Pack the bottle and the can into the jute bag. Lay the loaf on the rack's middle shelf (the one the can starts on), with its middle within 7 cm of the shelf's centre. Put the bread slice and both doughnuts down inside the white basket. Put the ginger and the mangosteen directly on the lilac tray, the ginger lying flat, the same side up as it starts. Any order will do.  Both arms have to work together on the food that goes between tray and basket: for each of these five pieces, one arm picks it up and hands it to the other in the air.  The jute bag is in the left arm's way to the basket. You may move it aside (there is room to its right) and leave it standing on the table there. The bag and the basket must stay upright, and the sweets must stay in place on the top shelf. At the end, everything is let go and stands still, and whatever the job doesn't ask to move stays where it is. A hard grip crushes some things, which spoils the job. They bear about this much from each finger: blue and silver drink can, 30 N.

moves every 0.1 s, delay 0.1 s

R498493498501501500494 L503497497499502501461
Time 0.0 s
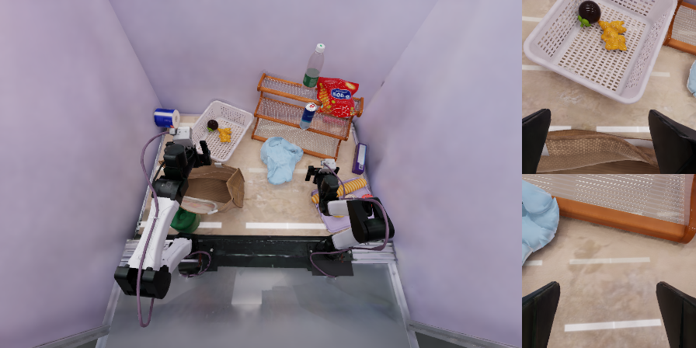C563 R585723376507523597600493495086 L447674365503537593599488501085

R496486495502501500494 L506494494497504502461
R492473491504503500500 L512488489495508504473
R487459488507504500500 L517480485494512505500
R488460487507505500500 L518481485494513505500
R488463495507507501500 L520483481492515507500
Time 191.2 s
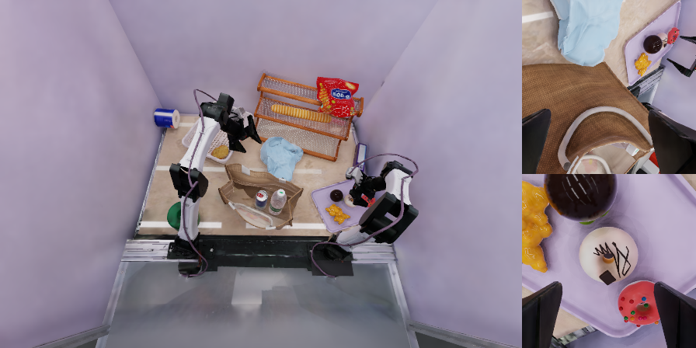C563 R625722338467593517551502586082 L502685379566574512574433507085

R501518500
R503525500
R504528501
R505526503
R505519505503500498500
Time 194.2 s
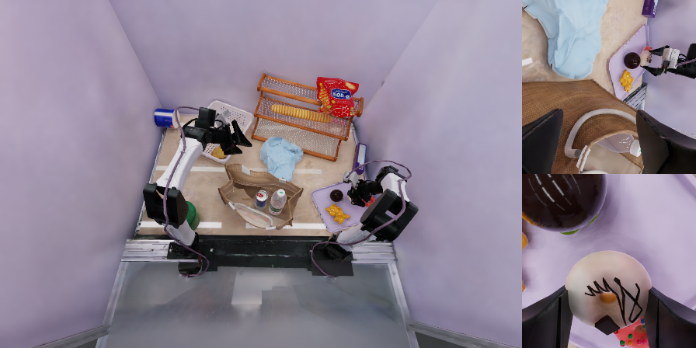C563 R627730340470593521551497586056 L496681374575557534561421498063

R482451503499494507490 L512501505503498498500
R474452507499491509490 L504503505501497499500
R473462506499491510490 L500503504500497500500
R466466509500489511490 L500503503
R463469510500488512490 L499504502
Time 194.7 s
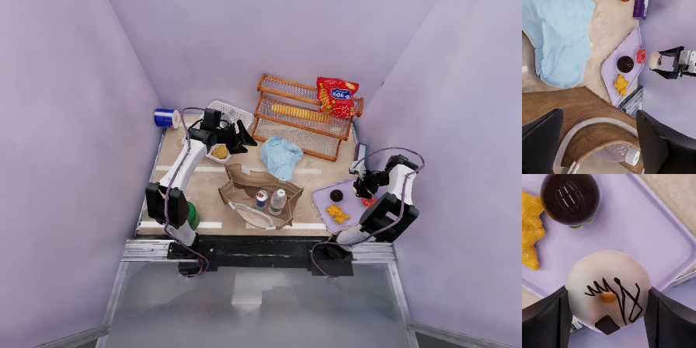C563 R625714343465591522548497588056 L500680375577553536558419494063

R461467514501487513490 L499504501
R457468518504487512490 L499504501
R454473518505488511490 L500504501
R452478517505489510490 L499504501
R451481518505490509490 L500504501
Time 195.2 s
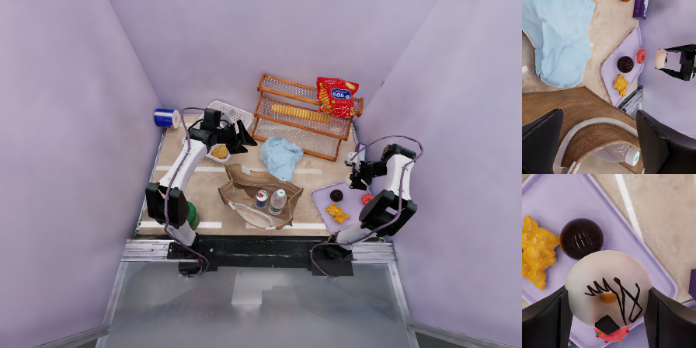C563 R611705350450585518533499594056 L500680375577553536558419494063

R451483519505491509490 L500504501
R450485519505492509490 L499504501
R463488516504495507490 L499504501
R464489516504496507490 L499504501
R462489516504496507490 L499504501
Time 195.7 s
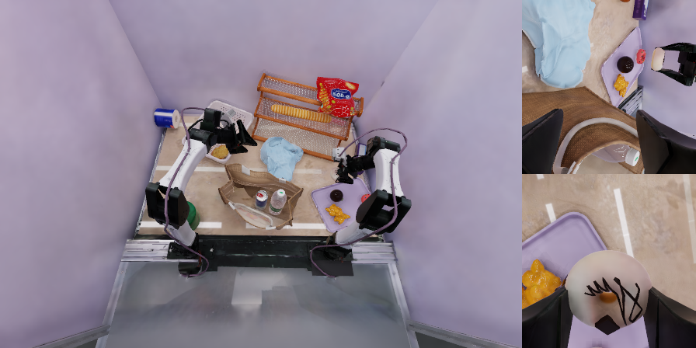C563 R596702355441579515521498598056 L500680375577553536558419494063

R453489518504494508490 L499504501
R461490515504495507490 L500504501
R461491515503496508490 L500502500
R461490516503496508490
R453490517503494509490
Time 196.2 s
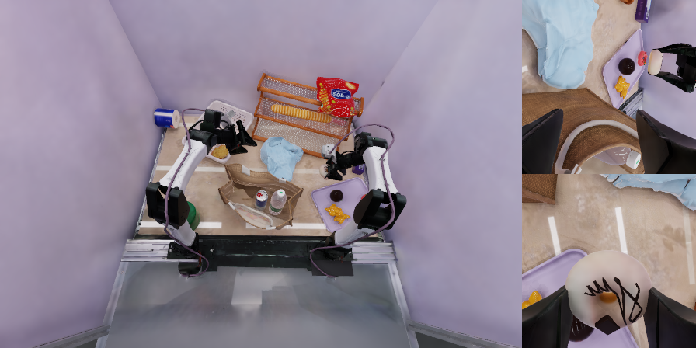C563 R583701358435575512514497599056 L500681376576554536559419496063

R460490514503495507490
R461489515504496507490
R460488516504496508490
R452488518504494509490
R460488515504495508490
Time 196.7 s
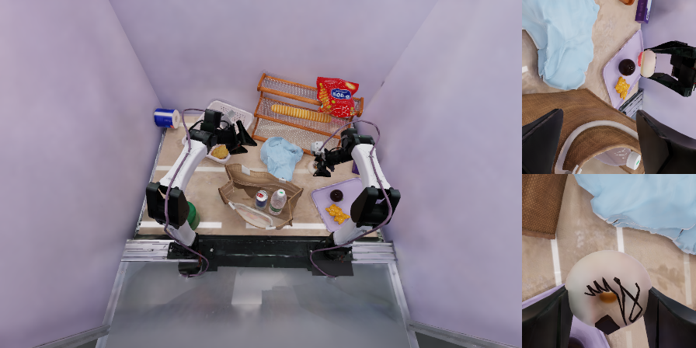C563 R570701362429570508508497600056 L500681376576554537559419496063

R460488515504495508490
R459486516504495508490
R451486518505494509490
R445486518505492510490
R446485518505492510490
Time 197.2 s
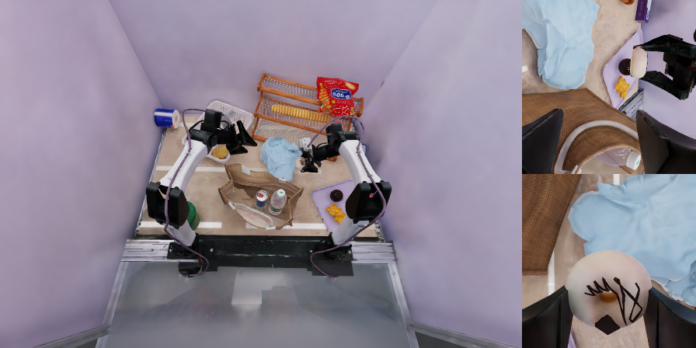C563 R554701367423564502498495600056 L500681376576554537559419496063

R447482520505493511490
R460483516505495509490
R459483514505495509490
R457483514505494509490
R450481517505493510490
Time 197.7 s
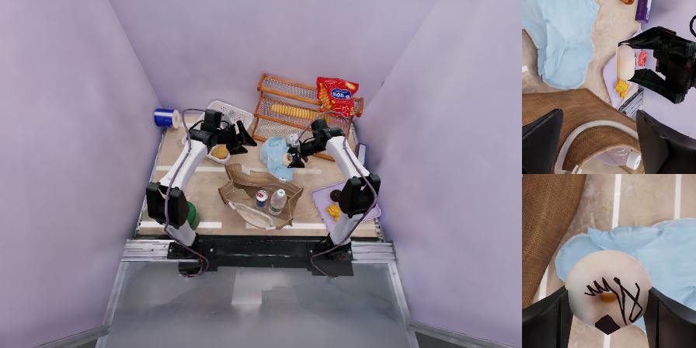C563 R539700372418558497491492599056 L500681376576554537559419496063

R458484513504494509490
R462484511504495508490
R467484509504495508490
R466482511505495508490
R466483508504495508490
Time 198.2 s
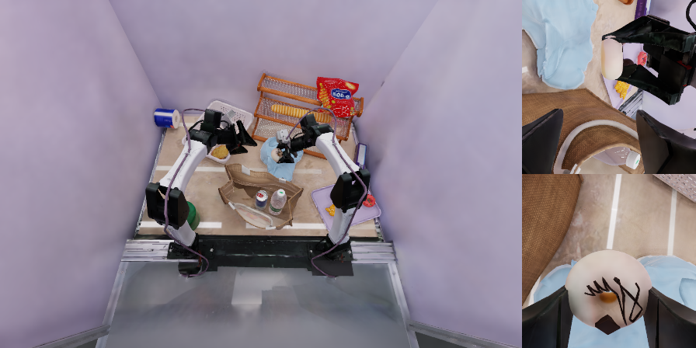C563 R528699376415553494486489598056 L500681375576554537559419496063

R470485506503496507490
R475485504503496506490
R478485504503497505490
R480485504503497505490
R480486503503497505490
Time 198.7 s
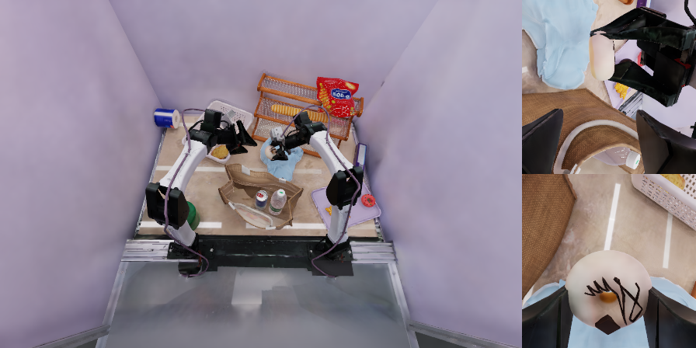C563 R521698379413549491482486597056 L500681375576554537559419496063

R479486503503497505490
R479486503503497505490
R482486502503497504490
R485486501503497504490
R487487500502498504490
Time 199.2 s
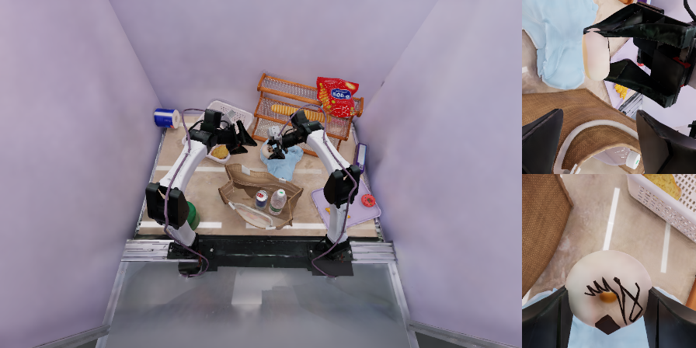C563 R517698380413548491481485597056 L500681375576554537559419496063

R489488498502498504490
R489488498502498503490
R489489498502498503490
R489489498502498503490
R489489498502498503490
R489489498502498503490
R489489498502498503490
R490489499502498503490
R493491500
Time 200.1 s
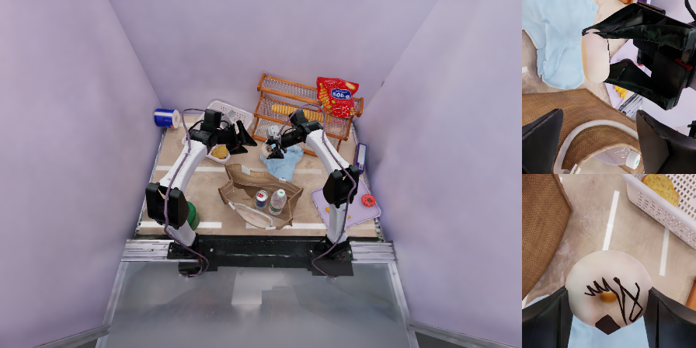C563 R516696380412547490480484597056 L500681375576554537559419496063

R497494501
R500498501
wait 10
L503503501
L506505502
L513511503
L518516505
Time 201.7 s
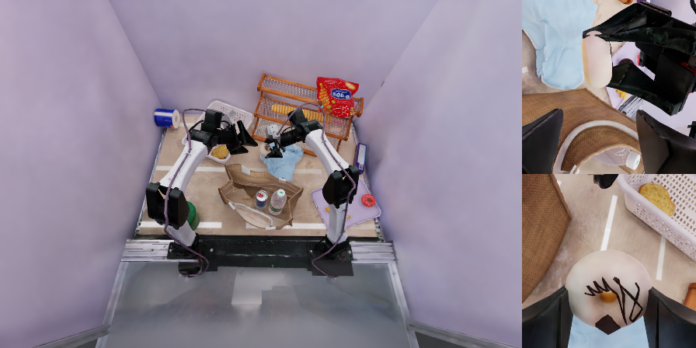C563 R514694380411545489479482596056 L501681375576553537559419495063

L522521507
L521522510
L517522512
L514521512498497501500
L511520511498497501500
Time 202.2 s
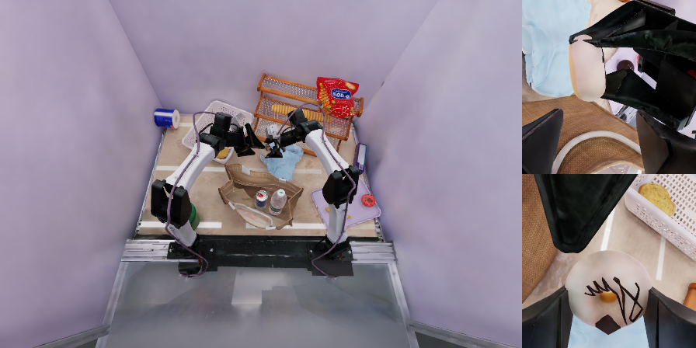C563 R514694380411545489479482596056 L509685375577553536558419493063

L510517510
L509518509
L508518509
L508518508
L509518507
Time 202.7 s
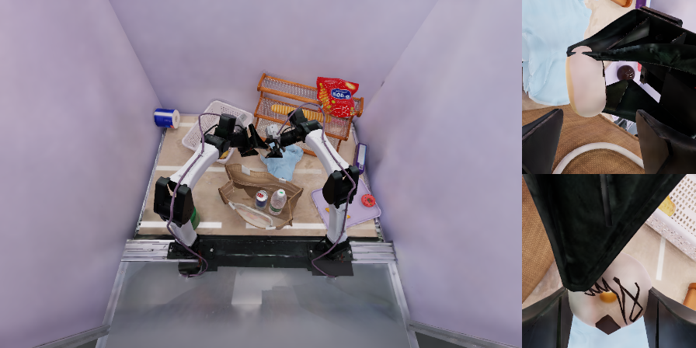C563 R514694380411545489479482596056 L512687377577552537558419494063

L507517507
L505515506
L502514506
L501513506
L501513505
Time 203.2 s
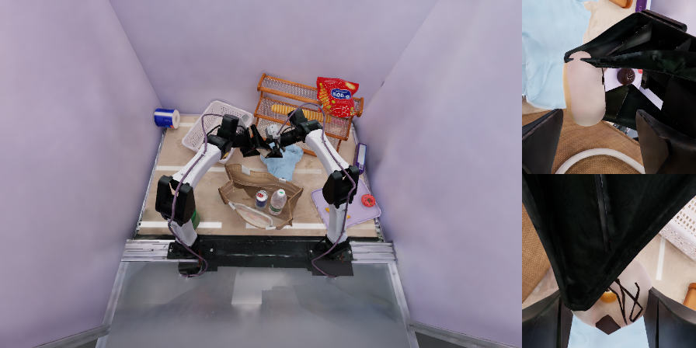C563 R514694380411545489479482596056 L514688377576552538558419494063

L501513505
L501514505
L501514505
L501513505
L501514505
L501514505
L501514504
L501514504
L501514504
L501514505
L501513505
L501512504
L500509503
L500507502
L500507502
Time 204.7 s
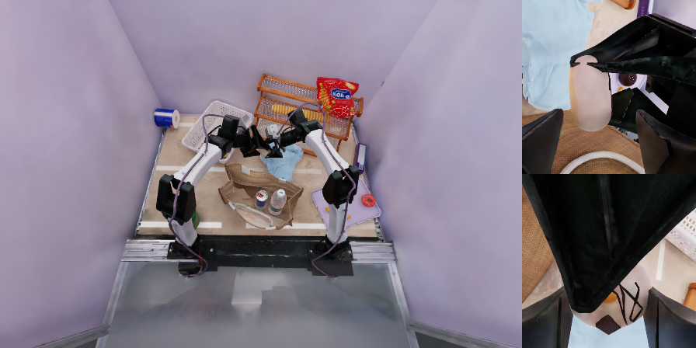C563 R514694380411545489479482596056 L514690378576553538559419495063

L500507502
L500507502
L500507503
L500506503
L500506502
L500504502
L500502501
L500502501
L500503501500500500460
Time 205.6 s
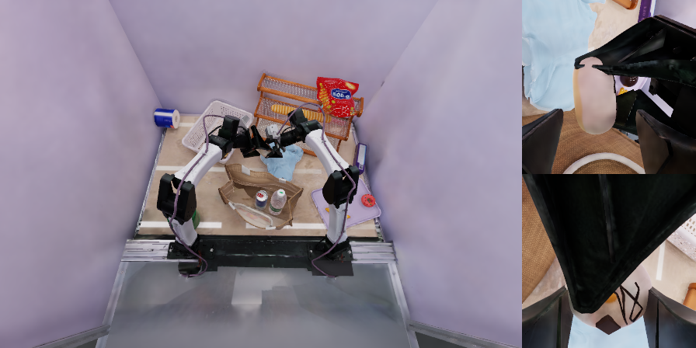C563 R514694380411545489479482596056 L514691378576554537559419496063

L500502501500500500460
L500502501500500500460
L500501501500500500481
L500501501500500500484
L500501501500500500484
